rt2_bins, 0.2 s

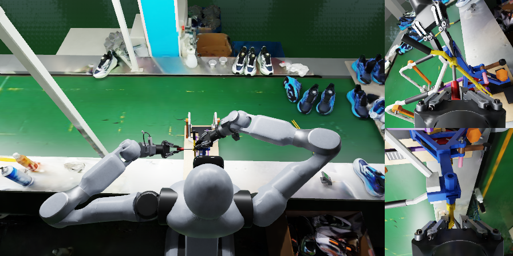R 352 45 292, -13 71 -69, -99 -4 15, 21. L 349 124 269, 32 -76 -57, -88 -1 -48, 16. Camera -192 33 1330, 54 2 -84, 3 -100 -1

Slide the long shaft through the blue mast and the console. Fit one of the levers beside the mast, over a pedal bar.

0 129 122 134 128 128 128 194 128 128 128 128 128 128 255
